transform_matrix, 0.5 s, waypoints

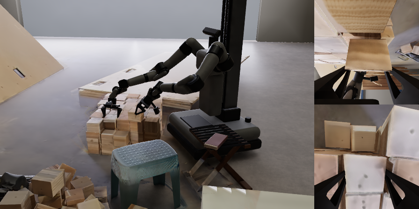R 613 -227 220, 17 27 -95, 90 -43 4, 88. L 452 -114 289, 54 -34 -77, 52 85 -1, 81. Camera 972 1779 1050, -31 -89 -34, -95 33 0
right matrix: 0.402 0.900 0.167 0.613 0.861 -0.433 0.266 -0.227 0.312 0.037 -0.949 0.220; gripper: 0.088
left matrix: -0.660 0.523 0.540 0.452 0.397 0.853 -0.339 -0.114 -0.637 -0.010 -0.770 0.289; gripper: 0.081

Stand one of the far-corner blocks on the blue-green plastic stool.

right matrix: 0.401 0.901 0.168 0.613 0.862 -0.433 0.265 -0.225 0.311 0.038 -0.950 0.233; gripper: 0.048
left matrix: -0.674 0.497 0.546 0.451 0.378 0.868 -0.323 -0.094 -0.634 -0.011 -0.773 0.338; gripper: 0.040
